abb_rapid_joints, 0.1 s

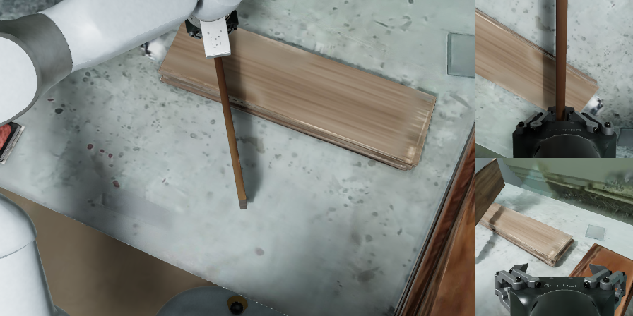R joints -143 49 111 122 54 -32 -50, 295 -458 339, 75 31 -58, 38 -93 -1, 102. L joints 124 75 -67 -77 -15 -22 52, 626 124 295, 27 5 -96, -31 95 -4, 15. Camera 135 2 1151, 28 4 -96, 15 -99 0
T_ROB_R: MoveAbsJ [-142.6,48.6,111.4,121.9,54.2,-31.9,-49.6], vmax, fine, tool0;
T_ROB_R: g_MoveTo 101.8;
T_ROB_L: MoveAbsJ [123.6,74.6,-67.3,-76.8,-15.3,-21.6,52.2], vmax, fine, tool0;
T_ROB_L: g_MoveTo 14.6;

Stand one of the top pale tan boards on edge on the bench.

T_ROB_L: MoveAbsJ [124.5,75.2,-67.3,-73.4,-22.1,-16.9,57.4], vmax, fine, tool0;
T_ROB_L: g_MoveTo 0.0;
